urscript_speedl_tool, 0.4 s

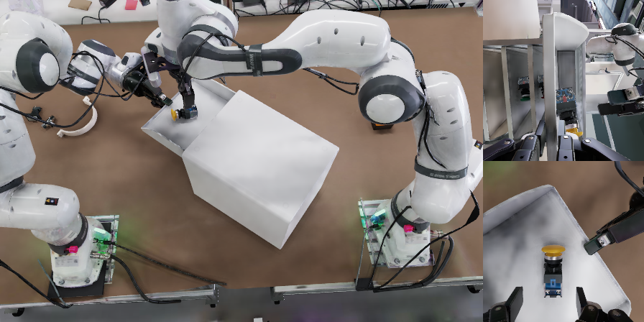R -178 824 616, -9 100 -4, -33 1 94, 61. L -252 915 659, 81 0 -59, 1 -100 2, 14. Camera 1136, -1 90 44, 100 1 0

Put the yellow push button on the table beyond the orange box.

speedl(in_tool([0.002, -0.002, 0.078, 0.00, 0.00, 0.00]), a=5) # right
rq_move(68) # right
speedl(in_tool([0.000, 0.000, -0.001, 0.00, 0.00, 0.00]), a=5) # left
rq_move(254) # left
